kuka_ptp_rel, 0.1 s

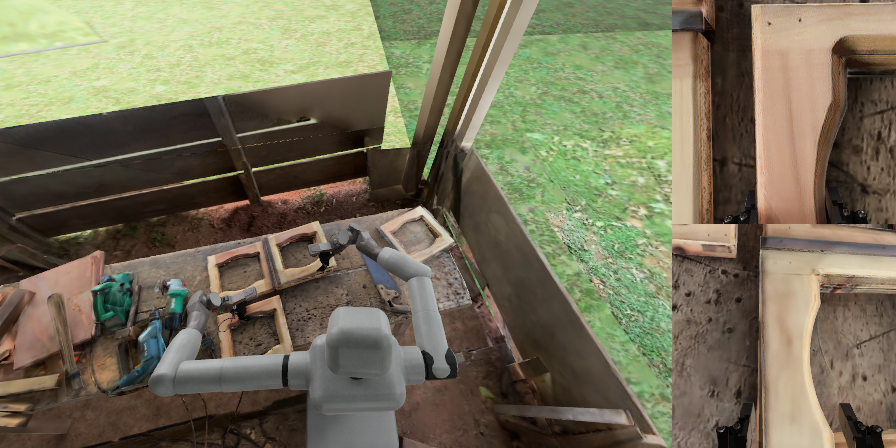R joints 84 3 -104 -48 45 8 54, 499 136 107, -6 60 -80, 95 27 13, 68. L joints -21 94 54 -90 -30 -2 -55, 306 458 19, 11 -37 -92, -95 -31 1, 54. Camera -120 44 1337, 56 -1 -83, -4 -100 -2

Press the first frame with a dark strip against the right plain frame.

R: PTP_REL {A1 -0.11, A2 -0.82, A3 0.23, A4 1.16, A5 -0.38, A6 -0.42, A7 0.57}
R: GRIP(70.2)
L: GRIP(13.3)
